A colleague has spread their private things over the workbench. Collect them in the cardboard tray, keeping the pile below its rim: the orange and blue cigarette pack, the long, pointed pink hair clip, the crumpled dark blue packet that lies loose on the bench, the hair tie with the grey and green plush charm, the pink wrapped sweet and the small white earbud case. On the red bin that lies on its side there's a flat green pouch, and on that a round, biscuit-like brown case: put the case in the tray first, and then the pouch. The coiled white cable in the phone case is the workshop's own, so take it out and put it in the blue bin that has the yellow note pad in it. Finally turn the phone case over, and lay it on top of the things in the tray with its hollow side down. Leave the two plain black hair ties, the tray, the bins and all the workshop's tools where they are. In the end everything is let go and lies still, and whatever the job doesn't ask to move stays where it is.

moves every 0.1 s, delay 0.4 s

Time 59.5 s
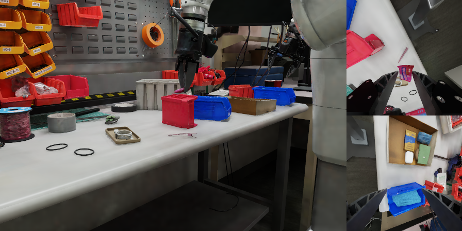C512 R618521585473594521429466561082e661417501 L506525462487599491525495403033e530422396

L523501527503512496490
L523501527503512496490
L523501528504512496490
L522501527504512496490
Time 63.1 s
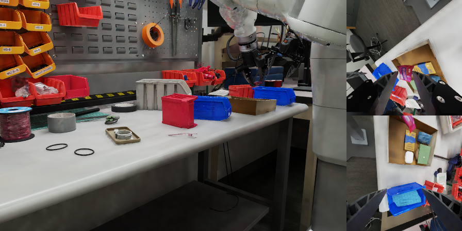C512 R618521585473594521429466561082e661417501 L587529557534586537411542485033e537456453

L511529511507509500490
L508532506503505500490
L504535505502502500490
L502529502
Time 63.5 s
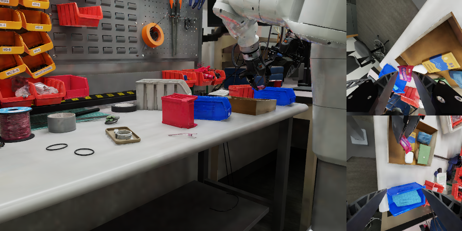C512 R618521585473594521429466561082e661417501 L593534565538583541409541502033e542463458

L501519500
L501514501
L500509501500500499514
L501504500500500499509
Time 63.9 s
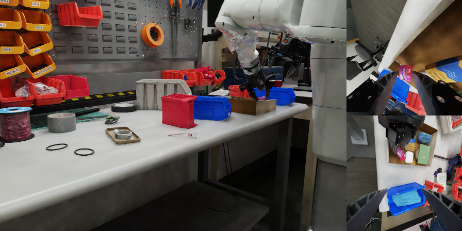C512 R618521585473594521429466561082e661417501 L597548568542580543409540513033e543472461

L499500501500499500506
hold
hold
hold
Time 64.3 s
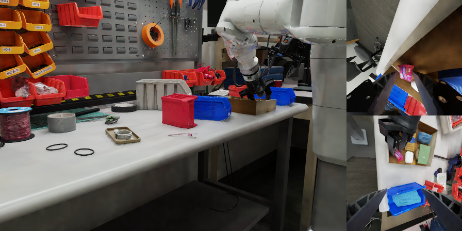C512 R618521585473594521429466561082e661417501 L597553568542580543410541513038e544475461

L497488500
L492477501
L491461502e495485496
L495452502e497480496
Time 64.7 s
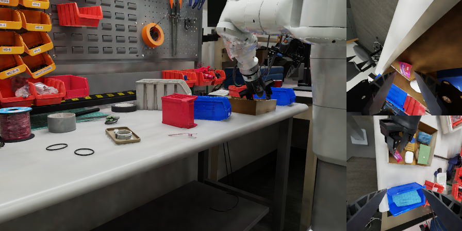C512 R618521585473594521429466561082e661417501 L597553568542580543409540512042e544475461

L501444502
L500444502
L498444502501500500534
L497444502501500501534
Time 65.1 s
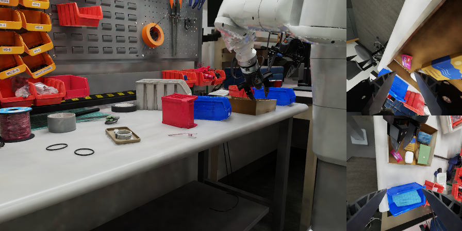C512 R618521585473594521429466561082e661417501 L594543568542580543409541512042e543470460

L498466502501500501522
L499487503
hold
hold
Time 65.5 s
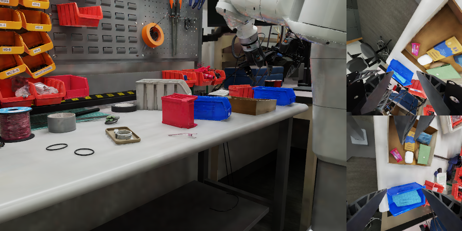C512 R618521585473594521429466561082e661417501 L595524568543580543410541512054e543462459

L490501503501498501500e497500499
L462500511504494502500e489499494
L421500520508489504500e477498487
L381500521511485507500e467498479
L352500512513484511500e460498472
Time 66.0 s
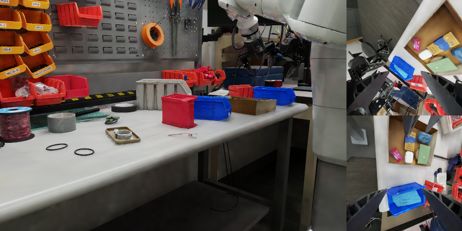C512 R618521585473594521429466561082e661417501 L594515569542580544410541513075e544458458

L333503495513485513500e456499464
L396505490507491508500e473500476
L394510474505492509500e473500472
L372514453507495514500e467501459
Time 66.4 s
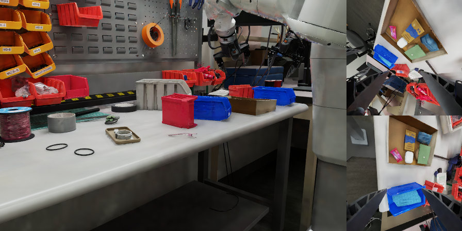C512 R618521585473594521429466561082e661417501 L559514577528575560406533504075e535457452

L389513457503492511500e474501467
L409520444500496509500e478502467
L408529422498502511500e476504457
L415526431497496509500e481504465
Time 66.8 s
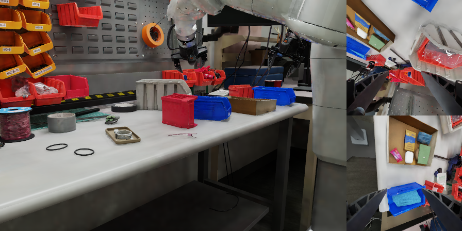C512 R618521585473594521429466561082e661417501 L509516570510568572402518496075e522457441

L440529431495499506500e486505468
L451538416493505505500e486506463
L436546393491501505500e486508456
L464539416492502502500e491506467
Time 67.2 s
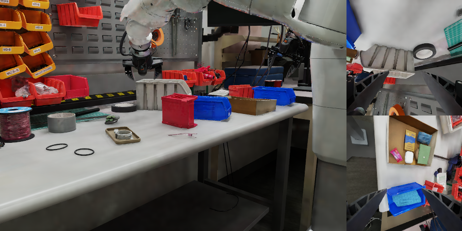C512 R618521585473594521429466561082e661417501 L470523548497568574400504493075e512458426

L486524451494502500500e496504481
L494509481e499501493
L499501498
hold
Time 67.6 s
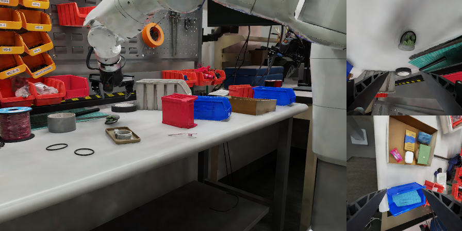C512 R618521585473594521429466561082e661417501 L446539511493574567400495495075e506461410

hold
hold
L502513507502498499500
L505526514504496498500
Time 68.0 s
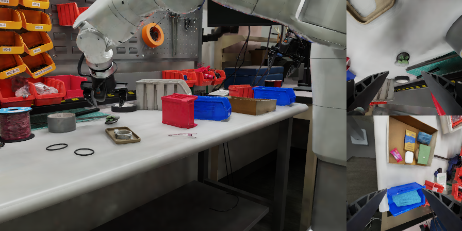C512 R618521585473594521429466561082e661417501 L443543503494577564400495497075e505462406

L507531510503498498500
L506527505
L500518502
L500513502
L499505501500499500460
L500501501500499500460
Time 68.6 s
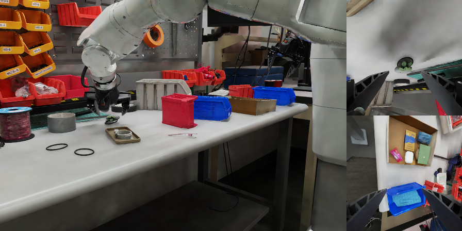C512 R618521585473594521429466561082e661417501 L444551506493574567400497494075e504466407

L500499501500500500460
L500499500500500500475
L499499500500500500487
L500499500500500500489
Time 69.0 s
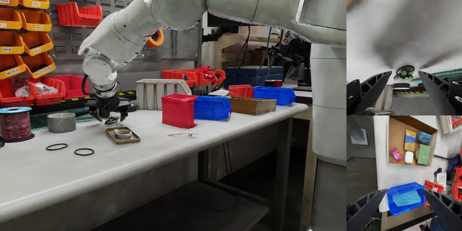C512 R618521585473594521429466561082e661417501 L444556506493574566400497493053e504469409

L500499500500500500489
L500500500500500500489
L499492500
L499485500
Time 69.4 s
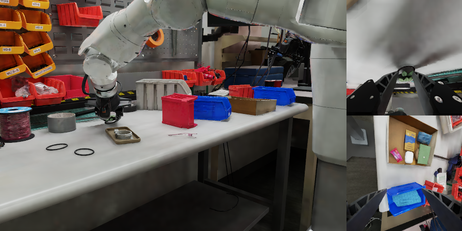C512 R618521585473594521429466561082e661417501 L445556507493574566400497493029e504469409

L500472501
L501465500
L500476501
L499492500
L501502499
L501502499
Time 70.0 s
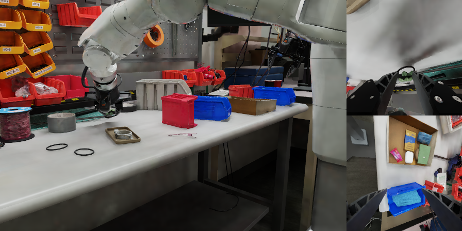C512 R618521585473594521429466561082e661417501 L445549507493575566400497493029e504466408

L501502499
L500502499
hold
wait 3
L504480501499500499490
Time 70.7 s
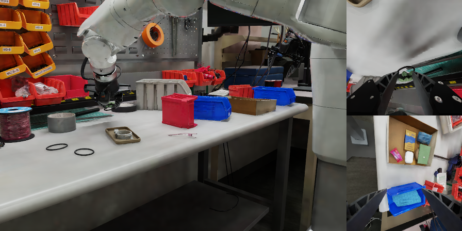C512 R618521585473594521429466561082e661417501 L444544507493574567400497493029e505463407

L507459502498499498490
L515447509498499499490
L524452512498500499490
L533469515498501499490
L533480515499500499490
L533489513
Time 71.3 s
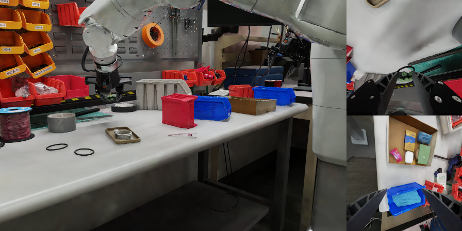C512 R618521585473594521429466561082e661417501 L446536506494577564400499492029e506458406

L533492513499500499490
L534496513498500498490
L534498513
L533499514499500499490
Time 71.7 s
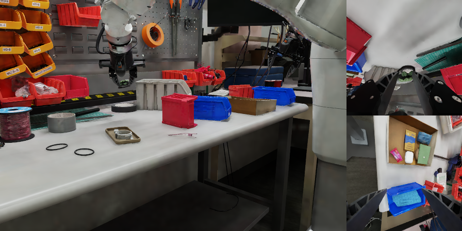C512 R618521585473594521429466561082e661417501 L458525511495579562400500491028e509449404

L535500513498500498490
L535499513
L533499513499500499490
L535500513498499499490
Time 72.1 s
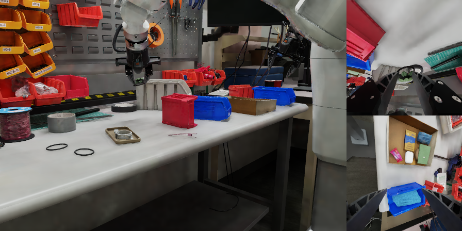C512 R618521585473594521429466561082e661417501 L469524515496580560400502490028e511446404

L535499513498500499490
L534499513498501499490
L534500513498500499490
L533500513498500499490
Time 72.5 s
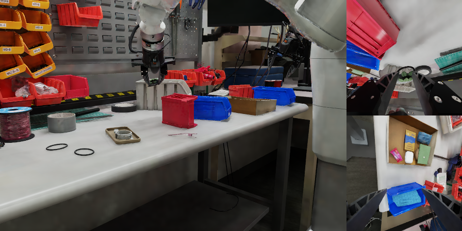C512 R618521585473594521429466561082e661417501 L482525520497582558401504489028e512444405

L533500513498500498490
L534499513
L533500512499501499490
L533500513498500499490
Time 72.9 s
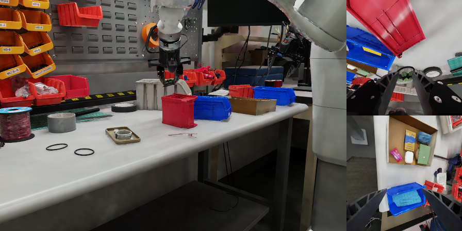C512 R618521585473594521429466561082e661417501 L497526526498584554401506488028e515441410

L533500513e514490518
L533499512499500499490
L531500511498500499490
L532500513498500499490
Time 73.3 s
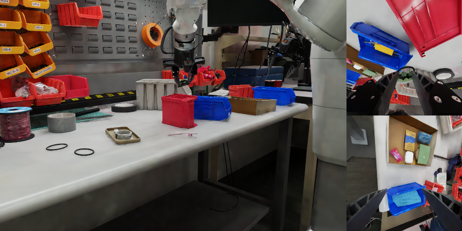C512 R618521585473594521429466561082e661417501 L510527530500585552401508487028e517439416

L532499513
L531499513499500499490
L533499514498499499490
L532499513
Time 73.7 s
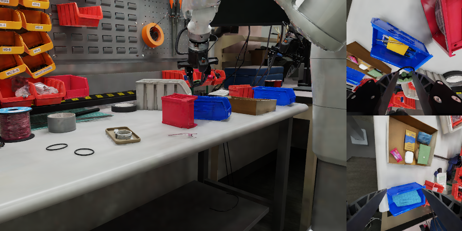C512 R618521585473594521429466561082e661417501 L522528534501587550401509486028e522437422

L531499513499500499490
L532499514498500499490
L531499513498500499490
L532500513498499499490
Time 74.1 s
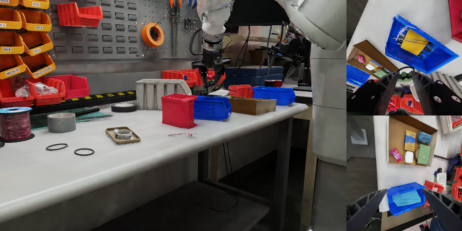C512 R618521585473594521429466561082e661417501 L537529540502588547402511485027e528435430

L532500513498499499490
L532500513
L531500513499499498490
L533501514
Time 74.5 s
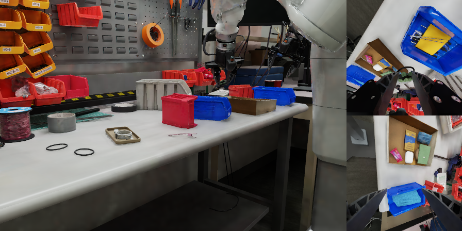C512 R618521585473594521429466561082e661417501 L549529544503590544402512483027e534435437

L531500513498500499490
L531503513498500499490
L532505514499499498490
L531506512499499498490
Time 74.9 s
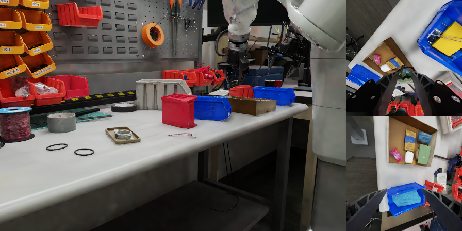C512 R618521585473594521429466561082e661417501 L561530548504591542402513482027e540436443

L526514511498499499490e507521517
L523522510498499499490e504528518
L524525508498499497490
L516527506
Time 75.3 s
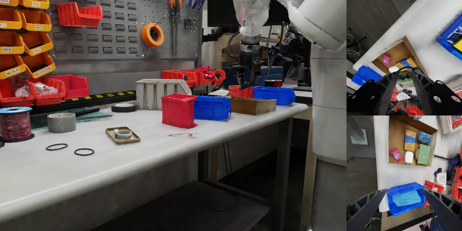C512 R618521585473594521429466561082e661417501 L574532553506592539403514481027e548439451

L507532504
L502525501e492522506
L501516499e489520504
L503511501
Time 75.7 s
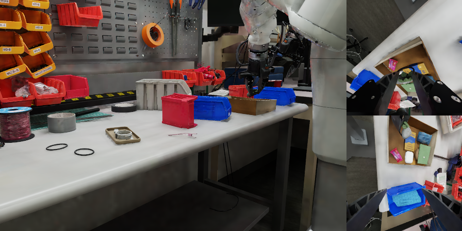C512 R618521585473594521429466561082e661417501 L584540557507593537403515480027e552448457

L502508500500500499530
L501503500500500499530
L500499501500500500520
hold
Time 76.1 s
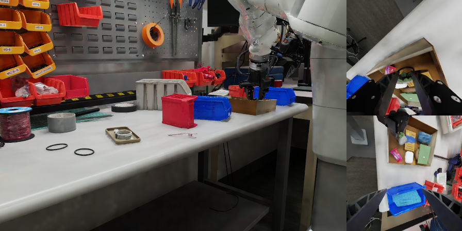C512 R618521585473594521429466561082e661417501 L585550558507593537403515479027e550456460

hold
hold
hold
L499492500
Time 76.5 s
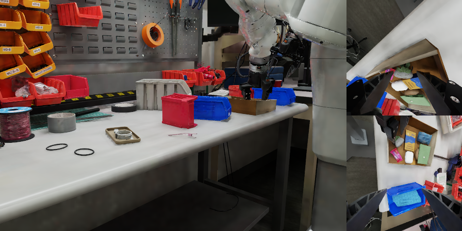C512 R618521585473594521429466561082e661417501 L586551558507593536403516480055e550457460

L498485500
L497475501e491496495
L498470500e491496495
L503465500501500498477
L503463501501500499477
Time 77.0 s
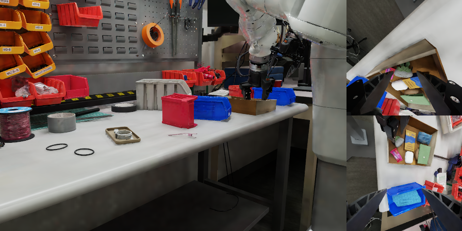C512 R618521585473594521429466561082e661417501 L585549557507593536403515479055e550457460

L500476502500500500486
L500491502
hold
hold
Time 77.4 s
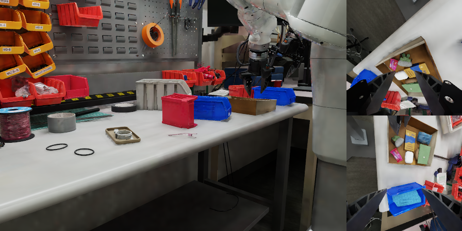C512 R618521585473594521429466561082e661417501 L585540557507593536403516479046e548454458

hold
L498500498e499497498
L490501493500499503500e499491495
L477501486499497507500e498482490
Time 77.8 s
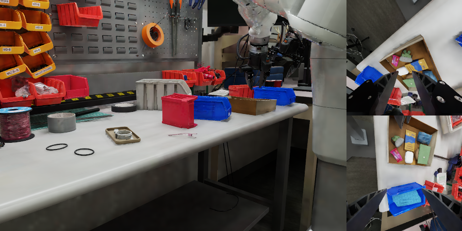C512 R618521585473594521429466561082e661417501 L584534558507593536403516479032e548451458

L464502477497494509500e499474486
L450501468497491511500e499467480
L436500458496488513500e501461473
L426497448495485514500e505458468
L417493438496481514500e508456463
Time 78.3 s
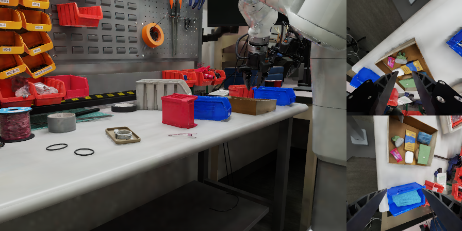C512 R618521585473594521429466561082e661417501 L581534555503593536403512477032e548448456

L413488427497476512500e511457457
L416484418498473511500e515459453
L422480412499472509500e518464451
L433480409500471507500e520469451
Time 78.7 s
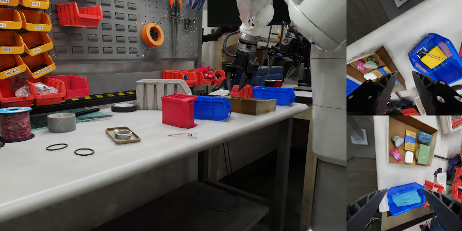C512 R618521585473594521429466561082e661417501 L554534536480594528410494458032e549432444

L446481410502471505500e521475452
L461485415503473504500e521481455
L474489424503476502500e519486459
L484494437503480501500e516491466
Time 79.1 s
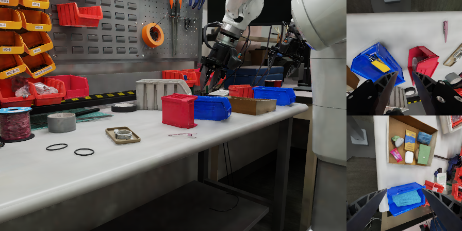C512 R618521585473594521429466561082e661417501 L523528503461591514434483427032e555417426

L491496454503485500500e512494475
L496498472502491500500e508497485
L498499490501496500500e503499494
hold
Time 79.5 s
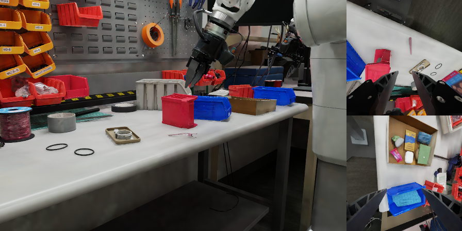C512 R618521585473594521429466561082e661417501 L508523471454589502465484408032e562409409

hold
hold
hold
L499515500501500500500
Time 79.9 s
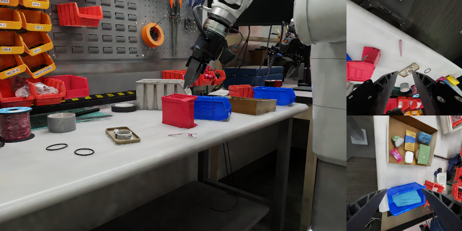C512 R618521585473594521429466561082e661417501 L507522461455589498476486404032e565408403

L499530500502500500500
L502530496
L502530496500501499500
L500534499502501499500
L501531496
L501531497
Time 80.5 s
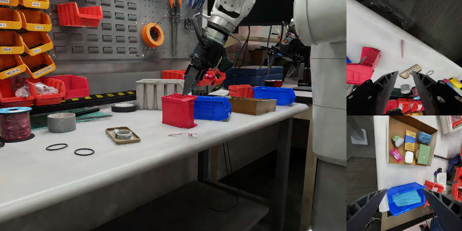C512 R618521585473594521429466561082e661417501 L506528462454589500476488404032e562409407

L501534499501501499500
L502529497
L502526496
L500527499
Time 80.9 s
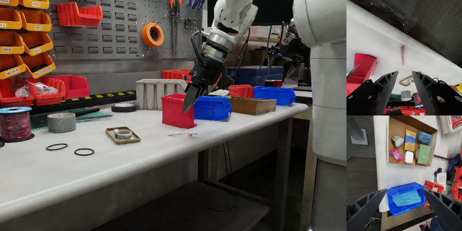C512 R618521585473594521429466561082e661417501 L506540462455589503475491404032e557411413

L501524499
L501517499
L500508500500500500468
L500503500500500500468
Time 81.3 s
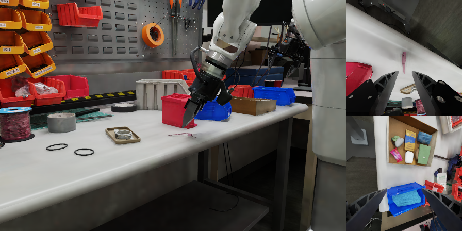C512 R618521585473594521429466561082e661417501 L506551462456590504475492404032e552415421

L500500501500500500482
L500500501500500500492
L500500500500501500492
L501501500500501500492
